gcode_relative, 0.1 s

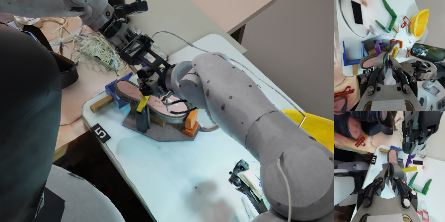R 458 118 246, 9 77 -64, 99 -11 0, 0. L 537 160 231, 17 -65 -74, -3 -76 65, 0. Camera 16 -229 986, 46 28 -84, 52 -85 0

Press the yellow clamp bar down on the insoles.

T1 G91 G1 X3.0 Y2.1 Z-5.6 A0.1 B0.1 C0.0 S0.0
T2 G91 G1 X2.8 Y9.5 Z-3.1 A1.1 B-1.7 C0.1 S0.0
